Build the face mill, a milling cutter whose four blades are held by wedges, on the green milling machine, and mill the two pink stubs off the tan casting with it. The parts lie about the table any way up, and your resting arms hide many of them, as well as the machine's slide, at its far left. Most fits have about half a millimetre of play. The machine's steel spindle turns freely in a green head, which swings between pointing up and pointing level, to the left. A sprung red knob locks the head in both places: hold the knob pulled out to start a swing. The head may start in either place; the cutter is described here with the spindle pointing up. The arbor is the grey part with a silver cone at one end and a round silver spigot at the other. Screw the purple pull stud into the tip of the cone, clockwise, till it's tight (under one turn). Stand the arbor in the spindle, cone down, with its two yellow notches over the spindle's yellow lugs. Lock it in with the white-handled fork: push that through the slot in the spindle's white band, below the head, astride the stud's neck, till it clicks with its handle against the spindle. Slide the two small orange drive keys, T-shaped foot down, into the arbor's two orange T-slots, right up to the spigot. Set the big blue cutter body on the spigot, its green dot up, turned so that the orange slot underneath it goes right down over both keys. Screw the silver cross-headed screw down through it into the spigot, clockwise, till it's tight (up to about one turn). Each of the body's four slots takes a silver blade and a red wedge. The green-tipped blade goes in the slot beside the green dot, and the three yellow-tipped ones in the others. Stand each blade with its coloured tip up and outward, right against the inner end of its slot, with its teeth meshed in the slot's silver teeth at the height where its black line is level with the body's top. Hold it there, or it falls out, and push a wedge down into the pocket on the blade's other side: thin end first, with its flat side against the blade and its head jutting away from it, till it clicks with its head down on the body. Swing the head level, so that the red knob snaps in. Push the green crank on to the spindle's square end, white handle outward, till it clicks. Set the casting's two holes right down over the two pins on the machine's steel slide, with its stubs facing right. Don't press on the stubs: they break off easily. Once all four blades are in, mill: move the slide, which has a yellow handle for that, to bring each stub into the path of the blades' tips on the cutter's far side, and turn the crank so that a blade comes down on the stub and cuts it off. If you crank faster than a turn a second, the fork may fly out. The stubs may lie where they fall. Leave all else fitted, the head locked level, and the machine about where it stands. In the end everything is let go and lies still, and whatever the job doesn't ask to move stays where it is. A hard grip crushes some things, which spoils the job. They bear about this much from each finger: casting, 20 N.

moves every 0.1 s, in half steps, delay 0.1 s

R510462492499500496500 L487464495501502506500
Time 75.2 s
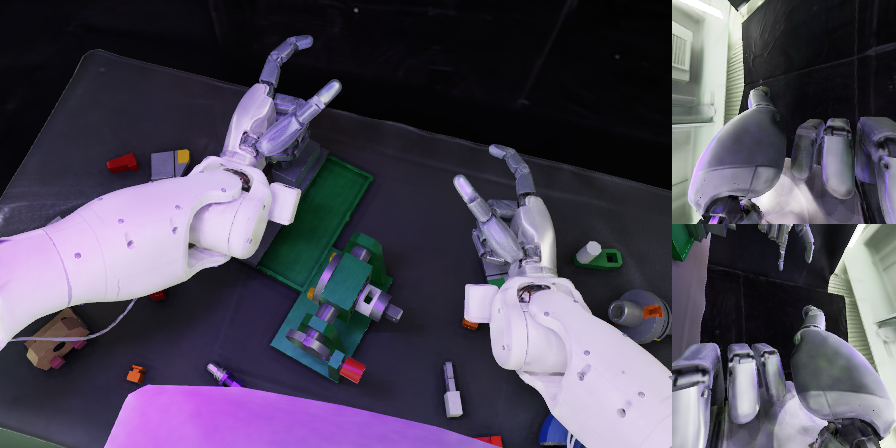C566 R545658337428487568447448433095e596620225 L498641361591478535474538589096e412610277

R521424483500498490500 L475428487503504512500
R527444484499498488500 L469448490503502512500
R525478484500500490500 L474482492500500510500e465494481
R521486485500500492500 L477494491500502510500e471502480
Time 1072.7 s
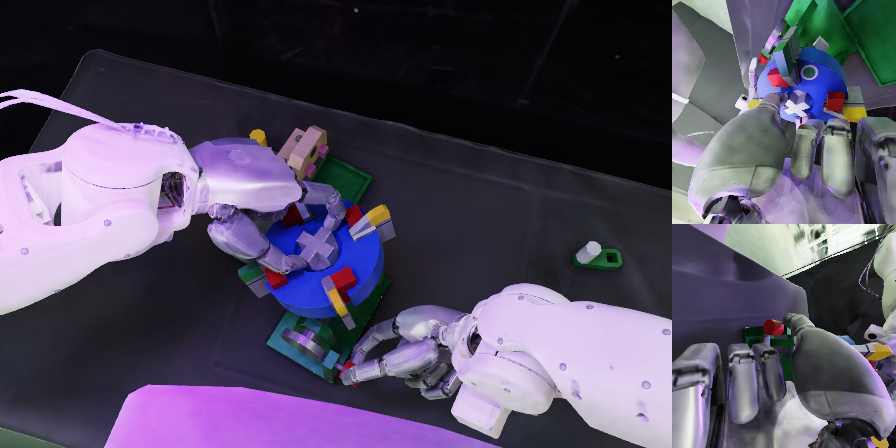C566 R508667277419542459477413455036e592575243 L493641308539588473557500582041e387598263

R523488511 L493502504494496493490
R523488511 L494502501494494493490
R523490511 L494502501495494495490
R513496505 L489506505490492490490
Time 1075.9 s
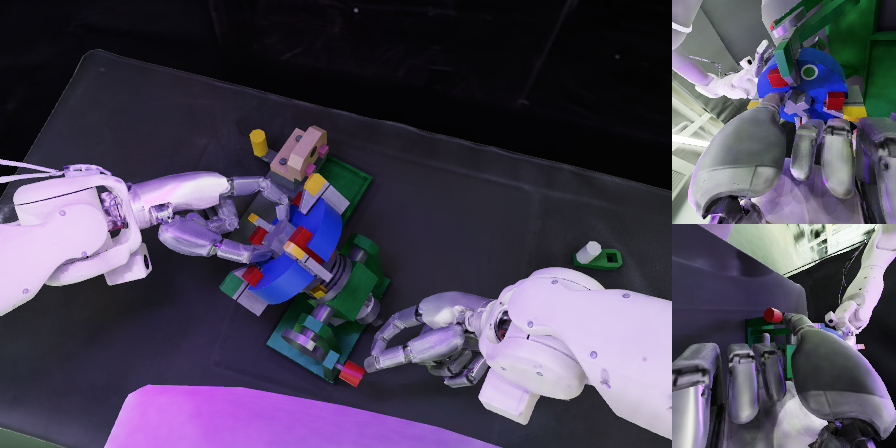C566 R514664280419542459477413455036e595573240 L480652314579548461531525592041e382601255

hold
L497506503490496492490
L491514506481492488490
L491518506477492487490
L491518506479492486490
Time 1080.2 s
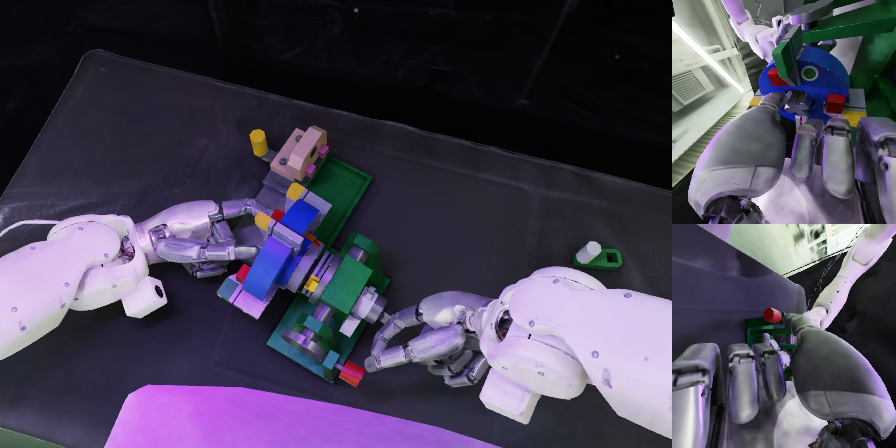C566 R514664280419542459477413455036e595573240 L476666316591490460539555574041e391618255

L498520498496500499490e510524488
L497524497494500501490
L500500500500500500490
R498504500 L500500500500500500490
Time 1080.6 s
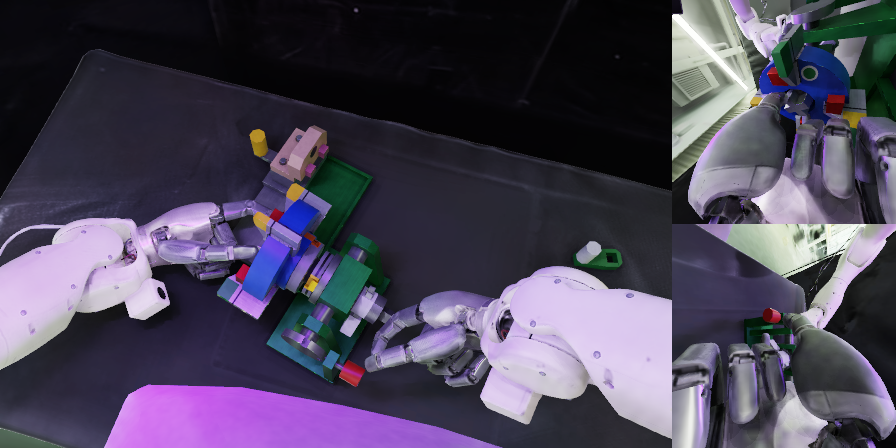C566 R514664280419542459478413455036e595573240 L476666316590485460541555572041e393622254

R498504500 L498506500
L500506500
L500506498
L498508498
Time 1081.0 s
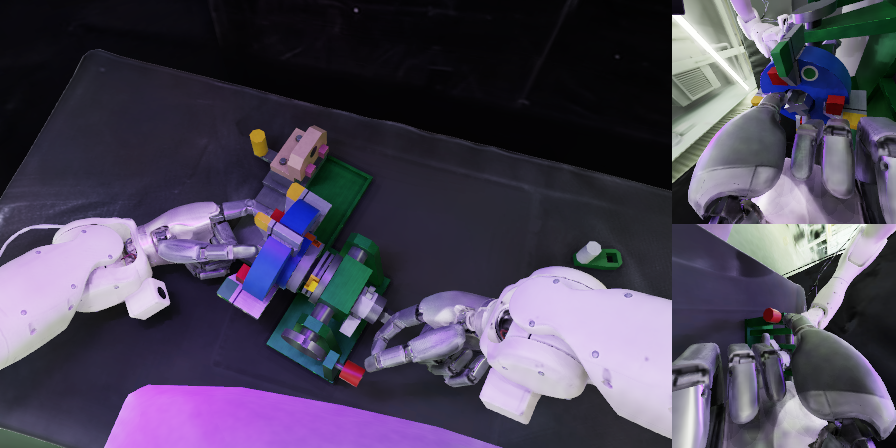C566 R514664280419542459477413455036e595573240 L476666316590484460542555572041e393622254

L498508500
L500508500
L500508498
L498508498
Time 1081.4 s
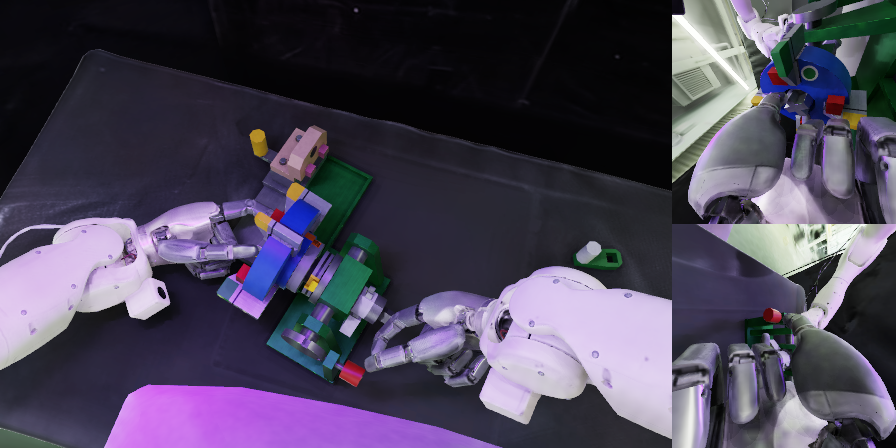C566 R514664280419542459477413455036e595573240 L476666316590484460542555572041e393622254

L498510498
L500512498498500500490
L500516498
L500518498497500503490
L499520496497500503490
L500500500500500500490
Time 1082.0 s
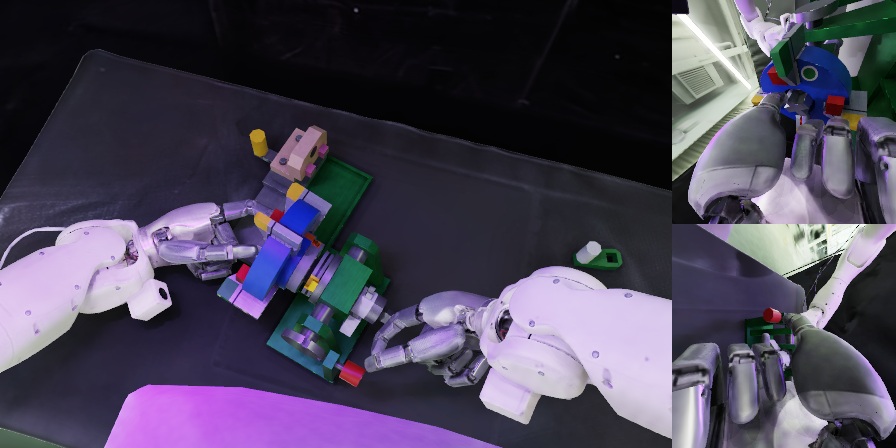C566 R514664280419542459477414455036e595573240 L476666317590481460543554572041e394623254

L500500500
L500504498
L500506498
L500506500
L500508498498500498490
L500512498
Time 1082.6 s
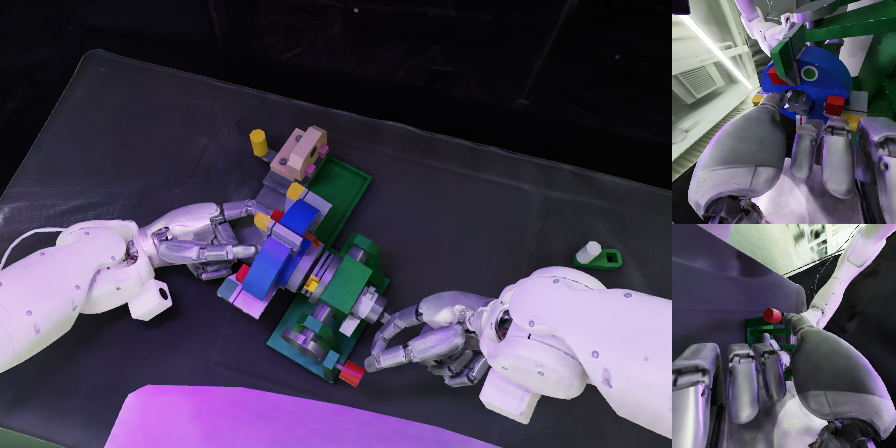C566 R514664280419542459477413455036e595573240 L476666317590480460544554572041e394623254

L500514498
L500516498497500503490
L500500500500500500490
hold
